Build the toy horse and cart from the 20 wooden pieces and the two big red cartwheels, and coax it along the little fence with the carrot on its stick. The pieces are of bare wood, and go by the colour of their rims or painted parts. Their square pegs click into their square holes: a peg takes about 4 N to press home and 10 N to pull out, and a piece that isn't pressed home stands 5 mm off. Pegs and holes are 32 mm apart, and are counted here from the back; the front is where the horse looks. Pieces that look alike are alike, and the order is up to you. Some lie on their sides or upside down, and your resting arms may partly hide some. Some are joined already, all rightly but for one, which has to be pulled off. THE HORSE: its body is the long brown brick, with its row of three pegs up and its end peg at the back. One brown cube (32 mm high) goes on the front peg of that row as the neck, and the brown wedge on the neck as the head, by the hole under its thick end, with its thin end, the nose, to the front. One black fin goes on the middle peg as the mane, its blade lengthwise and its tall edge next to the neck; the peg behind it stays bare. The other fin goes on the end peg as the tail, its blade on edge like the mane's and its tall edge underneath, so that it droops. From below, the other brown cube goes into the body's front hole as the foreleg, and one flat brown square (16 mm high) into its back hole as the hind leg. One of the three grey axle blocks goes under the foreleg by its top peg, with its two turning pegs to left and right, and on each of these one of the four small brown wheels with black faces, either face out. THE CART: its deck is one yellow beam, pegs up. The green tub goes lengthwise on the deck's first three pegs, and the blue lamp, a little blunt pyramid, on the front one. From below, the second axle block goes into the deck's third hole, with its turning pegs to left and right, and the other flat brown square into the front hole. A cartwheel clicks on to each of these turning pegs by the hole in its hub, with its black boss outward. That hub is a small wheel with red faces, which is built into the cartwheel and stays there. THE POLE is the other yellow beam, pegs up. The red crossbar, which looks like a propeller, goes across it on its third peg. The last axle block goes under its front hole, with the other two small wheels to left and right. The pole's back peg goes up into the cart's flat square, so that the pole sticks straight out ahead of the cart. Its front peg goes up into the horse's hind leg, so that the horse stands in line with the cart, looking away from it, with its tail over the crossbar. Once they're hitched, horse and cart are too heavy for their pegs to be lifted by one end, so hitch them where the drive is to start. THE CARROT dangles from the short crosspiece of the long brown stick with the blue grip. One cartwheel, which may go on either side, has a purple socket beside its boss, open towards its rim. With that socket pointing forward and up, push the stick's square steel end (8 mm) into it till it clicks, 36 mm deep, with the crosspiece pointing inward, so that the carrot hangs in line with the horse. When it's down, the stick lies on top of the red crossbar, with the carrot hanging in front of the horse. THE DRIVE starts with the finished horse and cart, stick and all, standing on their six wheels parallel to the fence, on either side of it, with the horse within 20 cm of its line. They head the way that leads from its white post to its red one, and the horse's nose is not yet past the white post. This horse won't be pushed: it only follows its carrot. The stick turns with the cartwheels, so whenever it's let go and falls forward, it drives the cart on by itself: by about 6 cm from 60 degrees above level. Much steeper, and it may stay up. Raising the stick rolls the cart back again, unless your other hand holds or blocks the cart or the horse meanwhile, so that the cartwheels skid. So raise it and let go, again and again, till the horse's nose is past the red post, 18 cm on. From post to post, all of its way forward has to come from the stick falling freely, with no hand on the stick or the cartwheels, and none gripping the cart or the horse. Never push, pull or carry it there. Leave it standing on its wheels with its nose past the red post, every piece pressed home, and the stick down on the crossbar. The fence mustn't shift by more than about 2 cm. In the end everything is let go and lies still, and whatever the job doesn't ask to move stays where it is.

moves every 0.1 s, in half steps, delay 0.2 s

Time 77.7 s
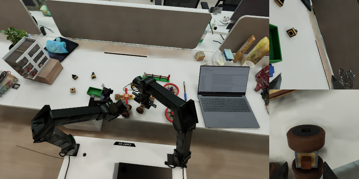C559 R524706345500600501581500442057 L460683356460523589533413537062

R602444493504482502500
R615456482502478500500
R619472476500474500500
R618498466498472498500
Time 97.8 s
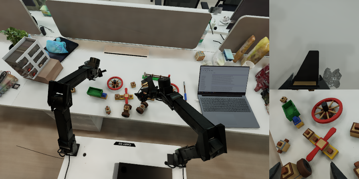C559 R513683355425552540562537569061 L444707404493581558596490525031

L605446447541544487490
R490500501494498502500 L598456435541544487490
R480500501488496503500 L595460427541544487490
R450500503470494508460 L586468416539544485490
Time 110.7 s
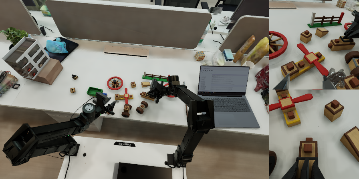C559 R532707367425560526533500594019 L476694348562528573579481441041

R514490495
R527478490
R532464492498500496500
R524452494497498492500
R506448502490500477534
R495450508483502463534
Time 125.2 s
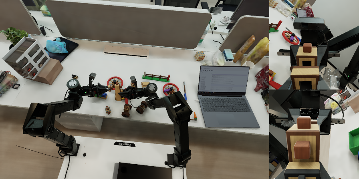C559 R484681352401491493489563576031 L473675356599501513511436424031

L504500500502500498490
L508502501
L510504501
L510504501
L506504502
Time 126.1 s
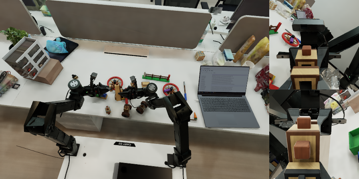C559 R484681352401491493489563576031 L475674357599500513510437423031

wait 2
L502500500
L504500500
hold
L504502500
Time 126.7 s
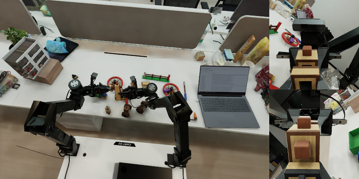C559 R484681352401491493489563576031 L475675357599500513510437423031

L504500502
L506502502
L508504501
L508500499
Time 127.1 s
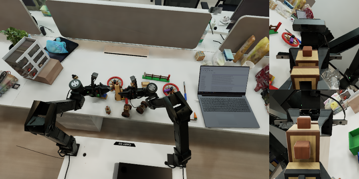C559 R484681352401491493489563577031 L476675357599500513510436423031

L508496499
R498500496 L512498499
R496500494 L516500499
R493502488498496500490 L514500495
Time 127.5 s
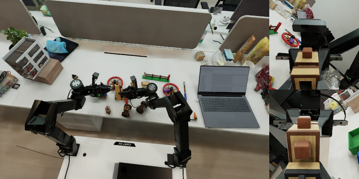C559 R484681353401491494490563577031 L477675358599500514511436424031

R489504483498492500490 L512500493502504500490
R489504481500492500490 L509500491
R489504483500492498490 L507502491
R489504483500492498490 L507502491
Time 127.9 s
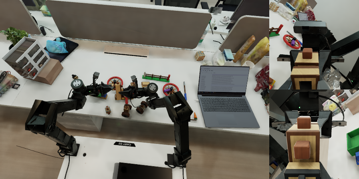C559 R484680354401490495490564576031 L478674358599499516512437423031

R489504483500492498490 L507502491
R489504483500492498490 L508500493
R489504483500492498490 L508500493
R489504483500492500490 L506500494
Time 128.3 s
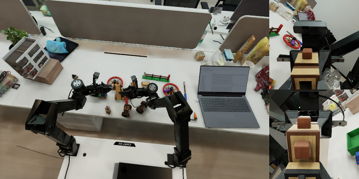C559 R484680354401491495490564576031 L478675358599500515512437423031

R489504483500492500490 L505500492
R489502483500492500490 L505500492
R489504483500492498490 L506500494
R489504485500494498490 L506500494
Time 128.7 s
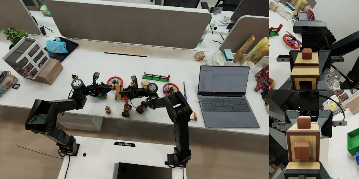C559 R484680353401490495490564576031 L478675358599499515511437423031

R489504485500494498490 L506500494
R489504485500494500490 L506500494
R489502485500494500490 L506500494
R489502485500494500490 L506500494
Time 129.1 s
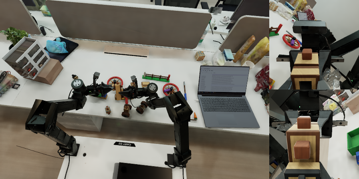C559 R484680353401491495490564576031 L478675358599500515511437423031

R489504485500494498490 L506500494
R489504483500492498490 L507500491498504500490
R487504481500492498490 L508502493
R487504481500492498490 L510500493
R487504481500492500490 L508500493
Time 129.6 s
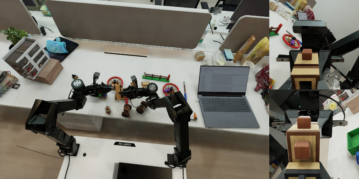C559 R484681353401491494490564576031 L479675358599500514511437423031

R487502485500494500490 L508500493
R487502485 L508500495
R487502485 L508500495
R487502485500494500490 L508500495
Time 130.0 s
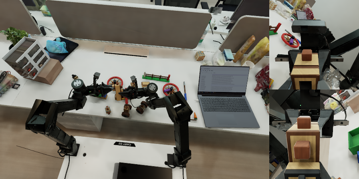C559 R484681353401491494489564576031 L479675358599500513510437423031

R487502485500494500490 L508500495
R487502485 L508500495
R487502485500494500490 L508500495
R487502485500494500490 L508500495
R487502485 L508500495
R491500493500498500490 L500500496
R496498500500502502490 L494500496
L494500498500500500514
L496500498500500500512
L496502498498500500509
R504502506 L496502500
R505504508 L494502500
R502504506 L494500502
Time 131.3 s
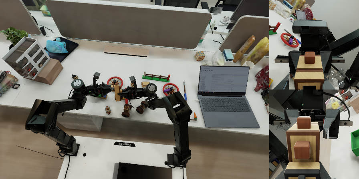C559 R483680352401490493488563577031 L479675357599500513510437423041

R500506504506502498490 L484500499
R498508504512500497490 L472500496
R497516508528500494490 L469498510502496502500
R495522508541500491490 L474496524504492502500
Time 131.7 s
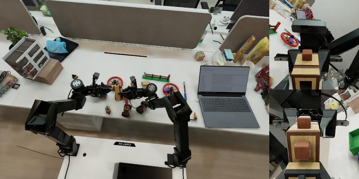C559 R483681352401491494490562578031 L476675357599500513510436424041

R492534507553498490490 L474494560506482506513
R492534503565494489490 L474494590509476509513
R496530498564492492490 L462500617507466518507
R498528494556490492490 L451506628508462522500
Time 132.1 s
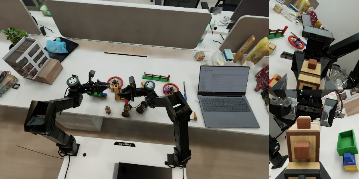C559 R482687355400499493493535593031 L471673366598502521518439423053

R499514492542490497490 L439516627506460528500
R499504492528492498490 L430524621504462534500
R499498492516494501490 L419532610503464540500
R499494492506494502490 L411540602501468544500
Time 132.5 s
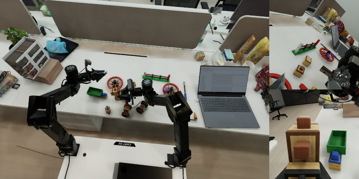C559 R481692355401506490491509599031 L458674393586518548550450430053

R501494492 L402550587495472548500
R501494492 L395556575491474551500
R499494492 L387566554488480555500
R500494496 L382572540484486557500
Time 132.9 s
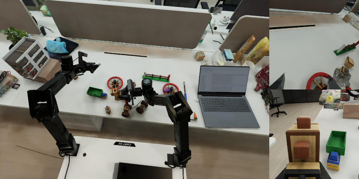C559 R481692354401506489489508599031 L442681409569539561572464441053

R500496498 L379578518476494558500
L380580502472500556500
L384584480468506554500
L387584466464512553500
